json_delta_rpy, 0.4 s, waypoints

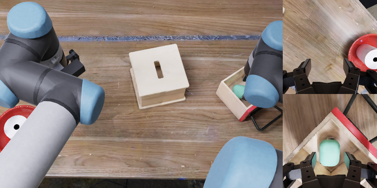R 553 -324 69, 0 0 -100, -99 15 0, 52. L 499 203 203, 0 0 -100, -67 74 0, 60. Camera 108 -8 1046, 40 0 -92, 0 -100 0

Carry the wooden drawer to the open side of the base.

{"right": {"position": {"x": -6.4, "y": -3.1, "z": 72.6}, "rotation": {"roll": 0.1, "pitch": -0.1, "yaw": 5.3}}, "left": {"position": {"x": -0.1, "y": -0.1, "z": 0.0}, "rotation": {"roll": 0.0, "pitch": 0.0, "yaw": -0.1}}}
